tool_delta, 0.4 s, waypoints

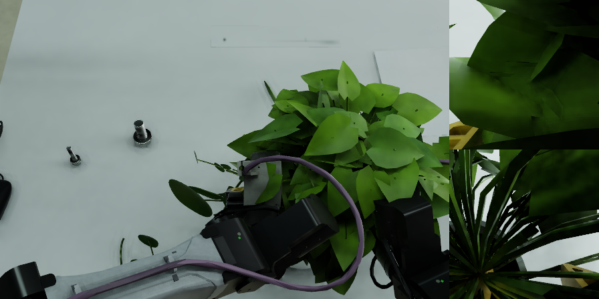R 217 718 312, -8 61 79, 99 13 0, 52. L 63 717 315, 7 60 79, 99 -12 0, 53. Camera 876, 0 88 48, 100 0 0

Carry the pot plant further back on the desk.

R478503517500500500499 L475495519500500500499
